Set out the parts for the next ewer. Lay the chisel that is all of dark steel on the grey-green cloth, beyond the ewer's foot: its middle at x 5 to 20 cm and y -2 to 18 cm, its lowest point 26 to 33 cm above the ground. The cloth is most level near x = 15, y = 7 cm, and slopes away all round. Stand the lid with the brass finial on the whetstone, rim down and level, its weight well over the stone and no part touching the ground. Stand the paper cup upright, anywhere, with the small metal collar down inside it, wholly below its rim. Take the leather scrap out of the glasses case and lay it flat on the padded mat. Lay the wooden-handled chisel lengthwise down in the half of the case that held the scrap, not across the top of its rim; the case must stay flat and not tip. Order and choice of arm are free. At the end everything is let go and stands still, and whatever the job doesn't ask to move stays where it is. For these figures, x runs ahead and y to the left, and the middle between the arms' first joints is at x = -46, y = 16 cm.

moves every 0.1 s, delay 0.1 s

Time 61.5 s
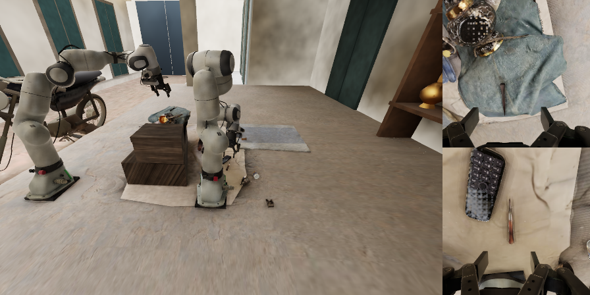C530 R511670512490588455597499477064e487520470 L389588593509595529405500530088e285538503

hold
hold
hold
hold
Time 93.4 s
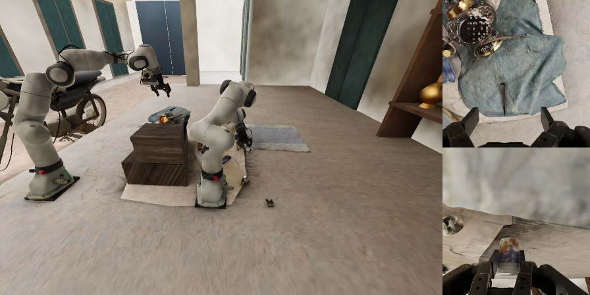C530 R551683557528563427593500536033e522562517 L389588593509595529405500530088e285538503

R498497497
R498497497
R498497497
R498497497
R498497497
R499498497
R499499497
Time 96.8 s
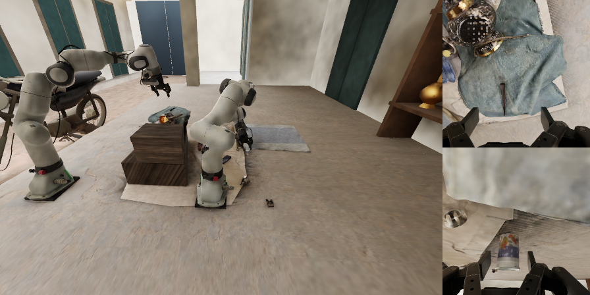C530 R550680558527564428593501536057e522559515 L389588593509595529405500530088e285538503

R487459520516498508491
R486467514520497510491
R483479506521497510489
R480486501522496510500
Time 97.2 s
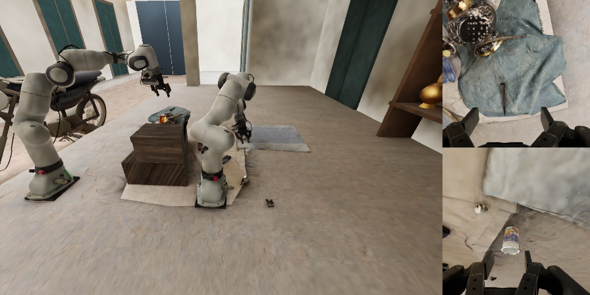C530 R546670567522577440592504538048e520550509 L389588593509595529405500530088e285538503

R477494498521496510500
R475498497521495509500
R475502496521495509500
R476504496521495509500
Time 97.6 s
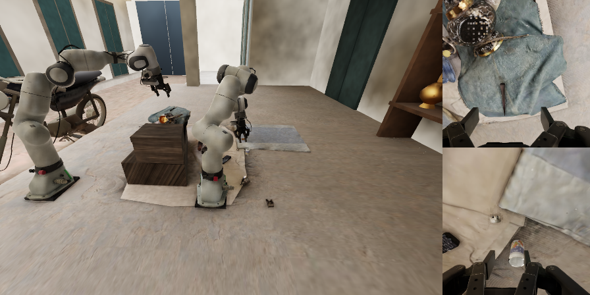C530 R541670569514591461590505543045e519540498 L389588593509595529405500530088e285538503

R483501494515496506500
R486501494513497505500
R487501496513497504500
R487501500513497505500
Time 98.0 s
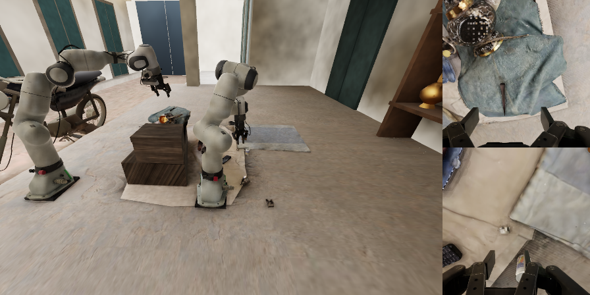C530 R536673569507597478588504547045e517534491 L389588593509595529405500530088e285538503

R490498498509497503500
R492498497508497502500
R493498499509497502500
R493499500510497503500
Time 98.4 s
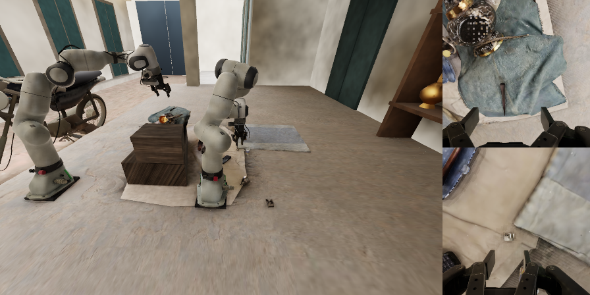C530 R534676569503599489587503549045e517532488 L389588593509595529405500530088e285538503

R494499499510497503500
R495498498508498503500
R495496498505498501500
R496493499
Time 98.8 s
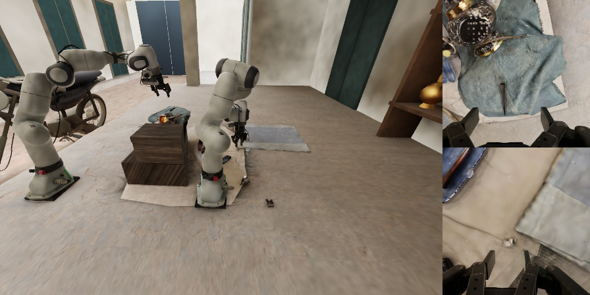C530 R533678569500600498586501551045e518532486 L389588593509595529405500530088e285538503

R496491501
R496490502
R497490501
R497490501
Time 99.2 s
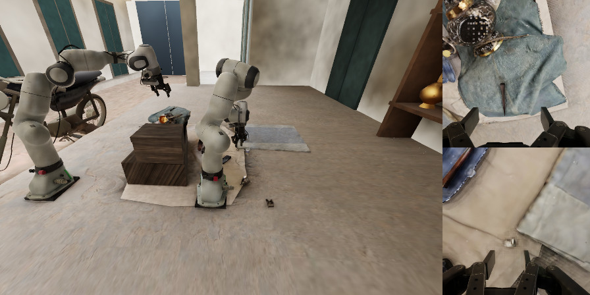C530 R533678569499600499586501551045e518531485 L389588593509595529405500530088e285538503

R498492500
R499494499
R500497498
R500500498
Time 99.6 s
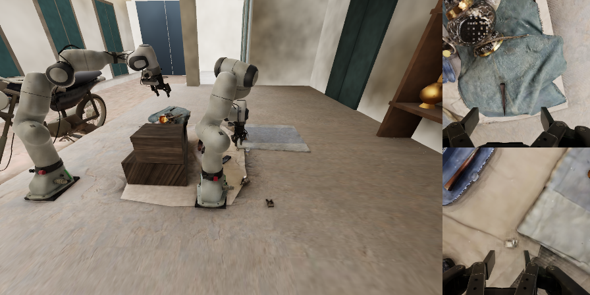C530 R532676570500600500586500552045e516530484 L389588593509595529405500530088e285538503

R500501498
hold
hold
hold
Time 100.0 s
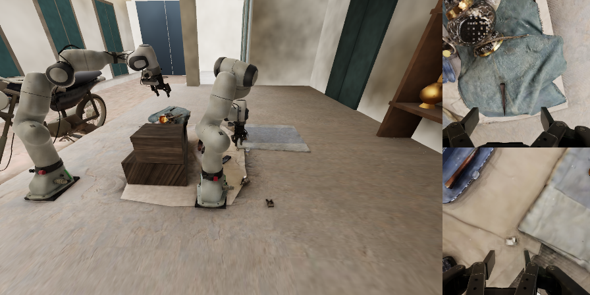C530 R532676569500600500586500552045e516530484 L389588593509595529405500530088e285538503

R499501502
R499501502
R500501502
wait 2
R500508502500505501500
R499515503500509501500
R499519503500511501500
R499523504500509501500
R499523506501506500500
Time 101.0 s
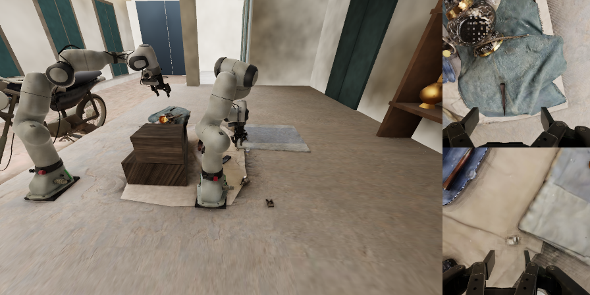C530 R532678568500600499589501546045e516530485 L389588593509595529405500530088e285538503

R500521507501503499500
R501520508
R503519508
R504518509
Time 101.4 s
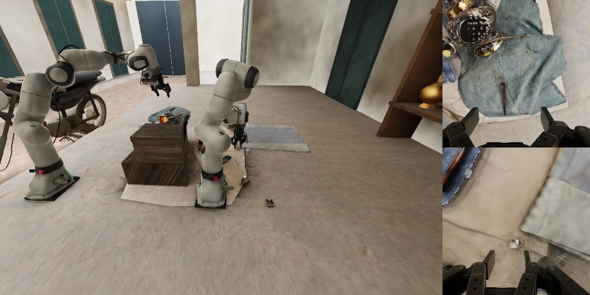C530 R531682567498600498590502543045e518532487 L389588593509595529405500530088e285538503

R504516509
R504513509
R504511509
R505509509
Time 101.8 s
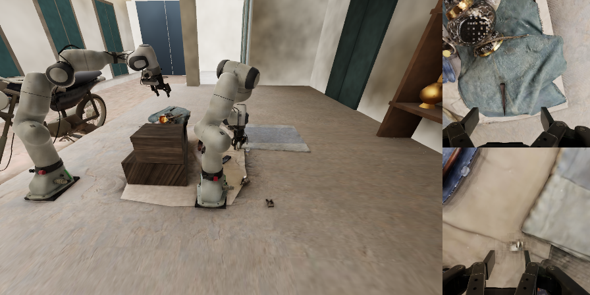C530 R531684567498600498590502543045e519533488 L389588593509595529405500530088e285538503

R505509509
R505509509
R503509508
R501507505
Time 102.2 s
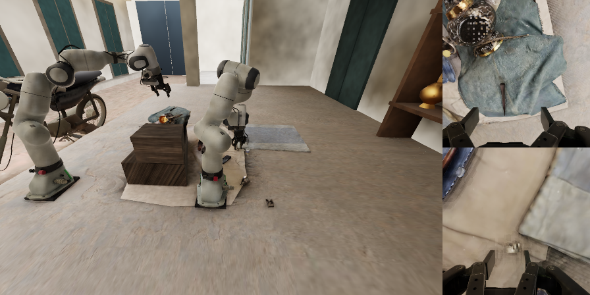C530 R532685568500600499590501543045e519534489 L389588593509595529405500530088e285538503

R501504503
hold
R501498500
R501497499
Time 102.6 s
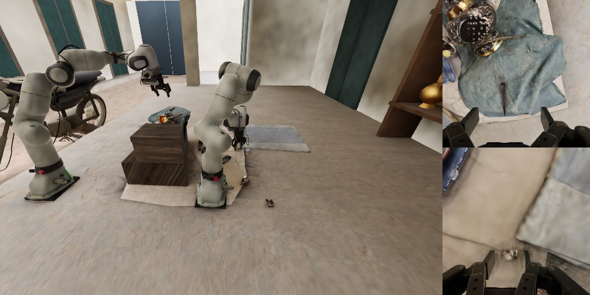C530 R532687570500600499590501543045e521536490 L389588593509595529405500530088e285538503

R500497498
R500497498
R500497498
R500497498
R500497498
R500497498
R500497498
R500497498500500500460
R500497498500500500460
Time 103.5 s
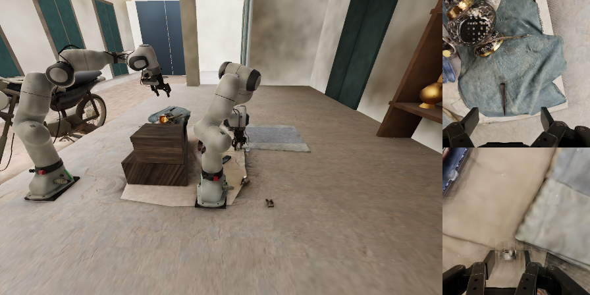C530 R532687570500600500590500543045e521536490 L389588593509595529405500530088e285538503

R499498498500500500460
R499499497500500500472
R498500497500500501481
R498500497500500501481
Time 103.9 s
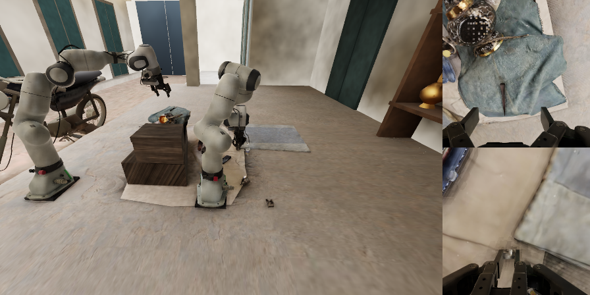C530 R532686570500600500590500543019e521535490 L389588593509595529405500530088e285538503

R498500497500500501481
R499500498
hold
hold
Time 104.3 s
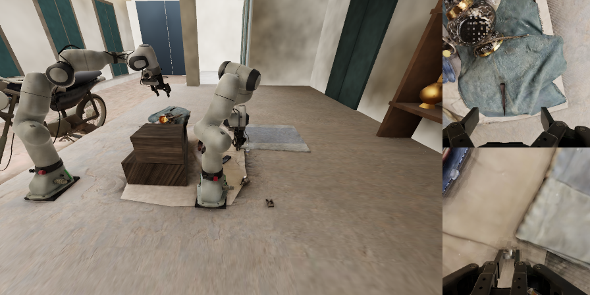C530 R532686569500600500590500543019e521535490 L389588593509595529405500530088e285538503

hold
hold
hold
hold
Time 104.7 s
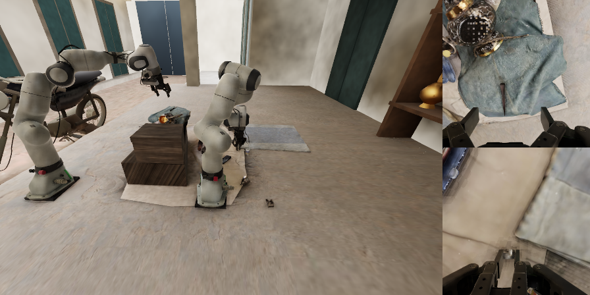C530 R532686569500600500590500543019e521535490 L389588593509595529405500530088e285538503

hold
R500480500
R501461499
R513451488499499499490
R526448475498498497490
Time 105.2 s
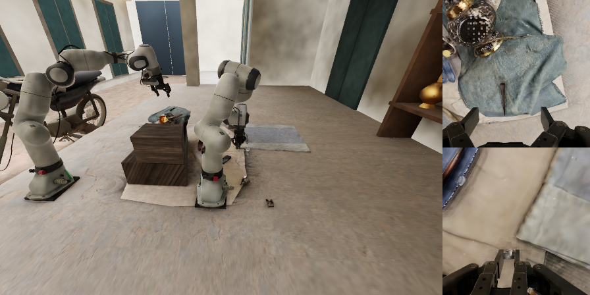C530 R532681570497600501590502543019e519533487 L389588593509595529405500530088e285538503

R535459465498498497490
R535472463498499498490
R530484467
R519492478498499500490
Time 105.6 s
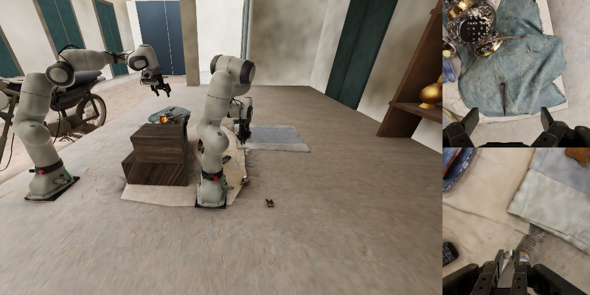C530 R542669562499600501590500545019e511526479 L389588593509595529405500530088e285538503

R514498485
R511501489
R511502490
R512501491
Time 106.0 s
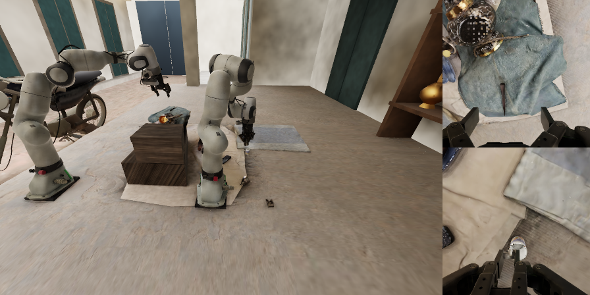C530 R546669557499600500589501545019e510525476 L389588593509595529405500530088e285538503

R512501493
R511501495499499500490
R511501495
R511502496
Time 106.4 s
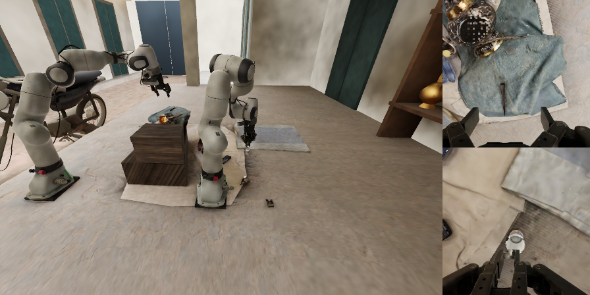C530 R549669554499600499589501546019e511525476 L389588593509595529405500530088e285538503

R511502495
R509502497
R507501499
R505501501
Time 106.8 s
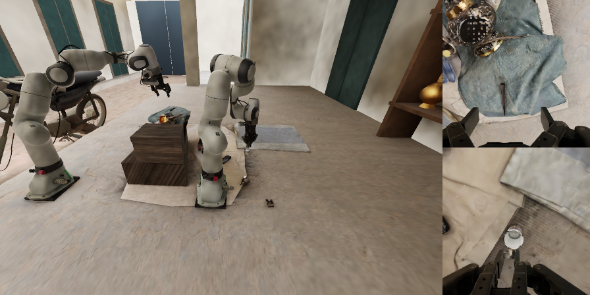C530 R551670552499600499589501546019e511525475 L389588593509595529405500530088e285538503

R504501502
R504501502
R504501502
R504501502
R503500503
R502500504
R501500504
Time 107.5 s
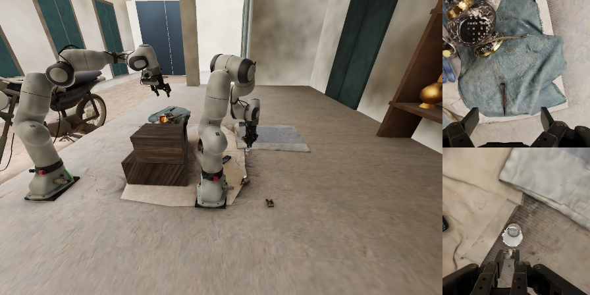C530 R552670552499600499589502546019e511525475 L389588593509595529405500530088e285538503

R501500504
R502500504
R502501502
R501501501
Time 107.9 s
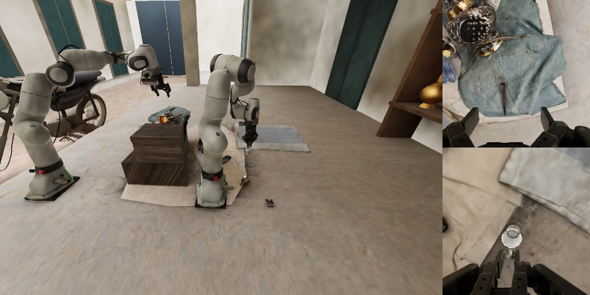C530 R552669553499600499589501546019e511525475 L389588593509595529405500530088e285538503

R501502500
R500502500
R500502500
R500502500
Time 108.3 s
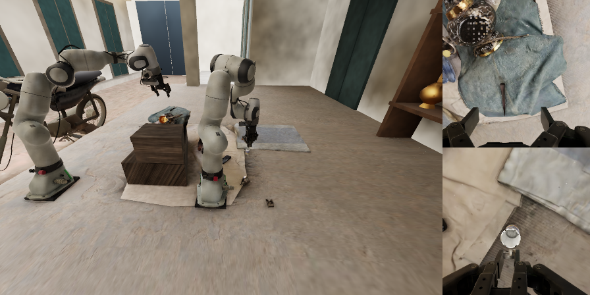C530 R552669553500600499589501547019e511525475 L389588593509595529405500530088e285538503

hold
hold
hold
hold
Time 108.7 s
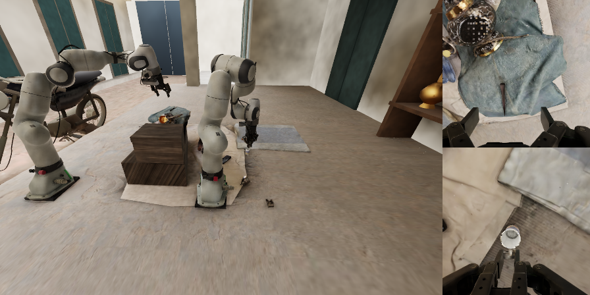C530 R552670553499600499588501547019e512525476 L389588593509595529405500530088e285538503

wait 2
R497502504
R495503508
R493504510
R494507509
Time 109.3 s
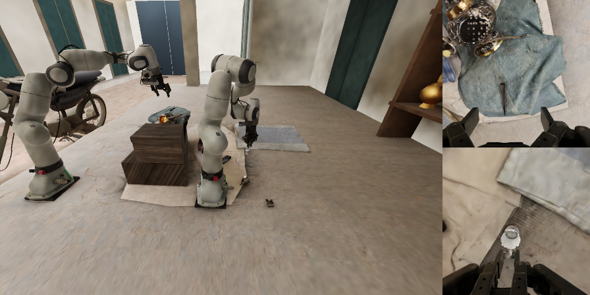C530 R552670554500600498589501546019e512526476 L389588593509595529405500530088e285538503

R496509507
R498511504
R499512503
R499511503
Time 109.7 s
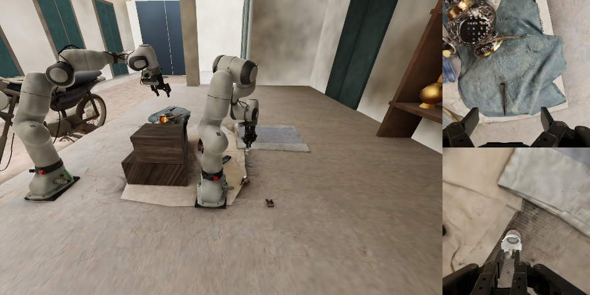C530 R550672555499600497589502546019e514527477 L389588593509595529405500530088e285538503

R499507504
R499504505
R500502505
R500500505
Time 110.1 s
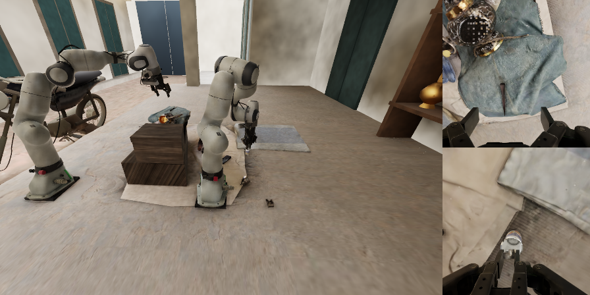C530 R550675554499600497589503546019e516528478 L389588593509595529405500530088e285538503

R500500505
R499501503
R499501502
hold
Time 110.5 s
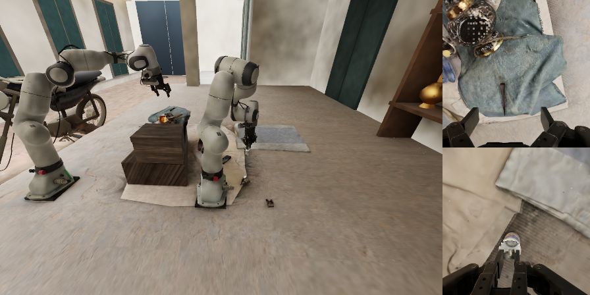C530 R550674556499600498589502546019e516528478 L389588593509595529405500530088e285538503

hold
hold
hold
hold
R500500499500500499515
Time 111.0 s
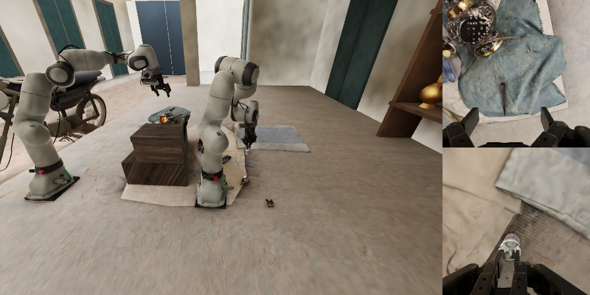C530 R550675556499600499589501546019e516528479 L389588593509595529405500530088e285538503

R500500499500500499515
R499500499500500500515
R499500498500500500508
R499500498
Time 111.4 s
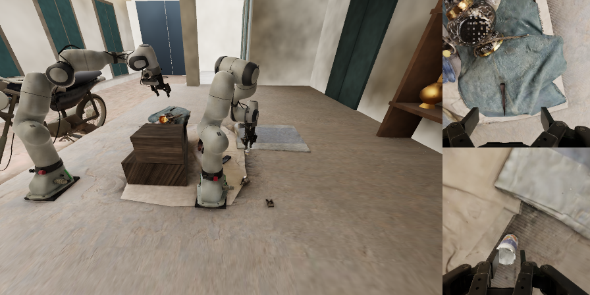C530 R551675556500600499589501546034e516528479 L389588593509595529405500530088e285538503

R499500498
R499500498
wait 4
R501483498
R501467497
R506455487500500500527
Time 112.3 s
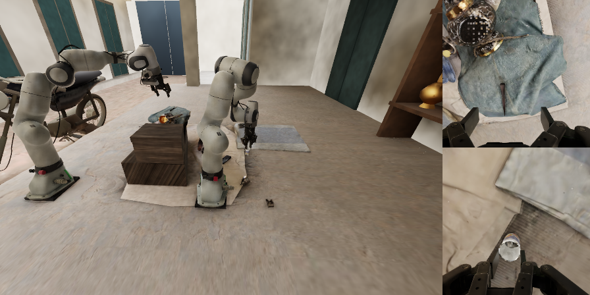C530 R550675556499600499589501546035e515527478 L389588593509595529405500530088e285538503

R510448476499499500527
R514448465499499499540
R514452457499499499540
R507467465499499500528
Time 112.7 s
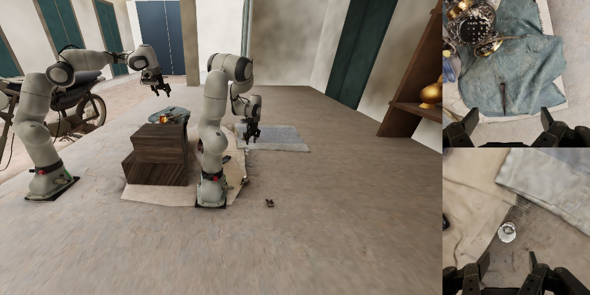C530 R555663552500600500589501546066e506523474 L389588593509595529405500530088e285538503

R500480476499499500516
R496490487
R493495494
R494496496
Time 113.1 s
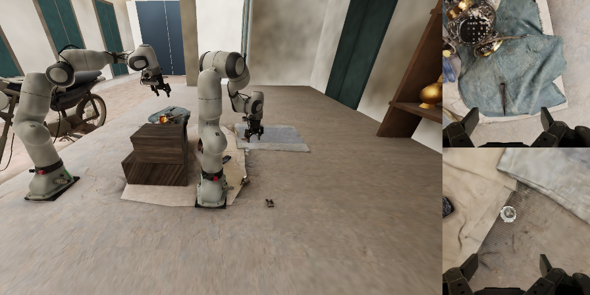C530 R557657545502600499589499546088e498521470 L389588593509595529405500530088e285538503

R495495498
R496495498
R498495498
R499496498
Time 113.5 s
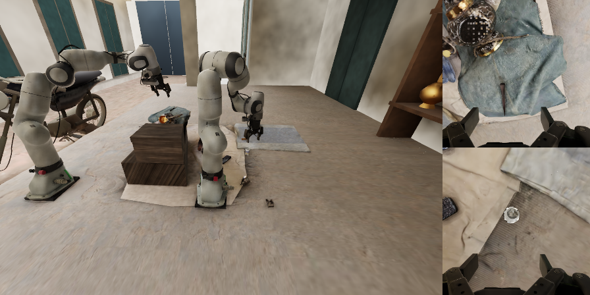C530 R556657545500600499589501546088e498521470 L389588593509595529405500530088e285538503

R500497499
hold
hold
hold
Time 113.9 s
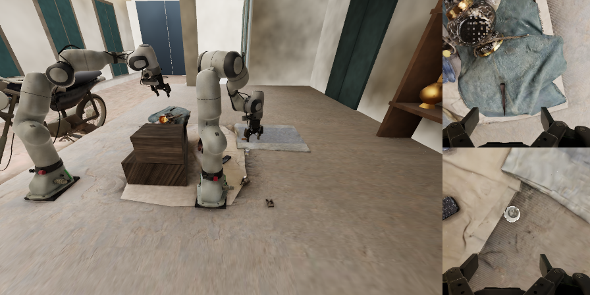C530 R556656545500600499589501546088e496520469 L389588593509595529405500530088e285538503

hold
hold
hold
hold
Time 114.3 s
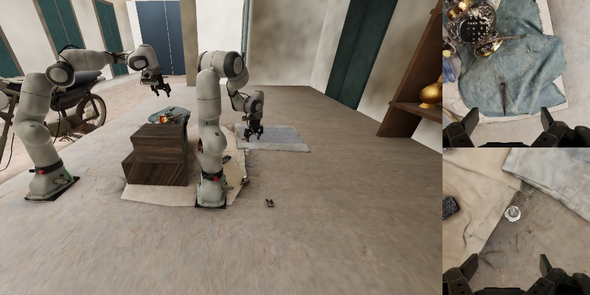C530 R556656544500600499589501546088e496520469 L389588593509595529405500530088e285538503

hold
hold
hold
hold
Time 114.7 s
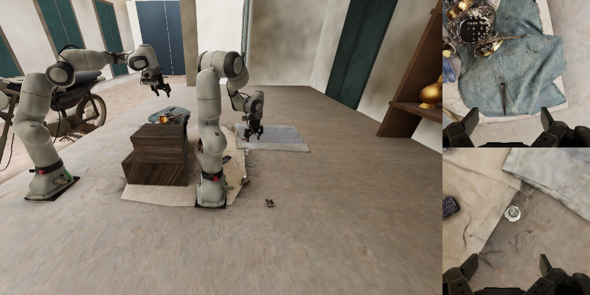C530 R556656544500600499589501546088e496520469 L389588593509595529405500530088e285538503

hold
hold
hold
hold
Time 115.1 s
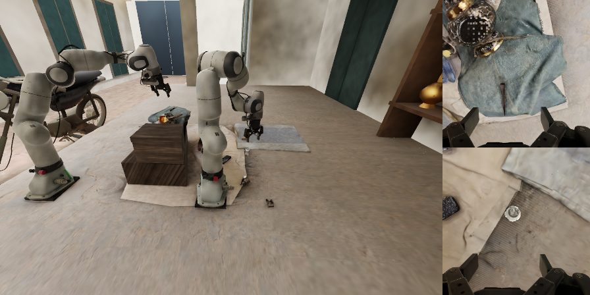C530 R556656544500600499589501546088e496520469 L389588593509595529405500530088e285538503

done
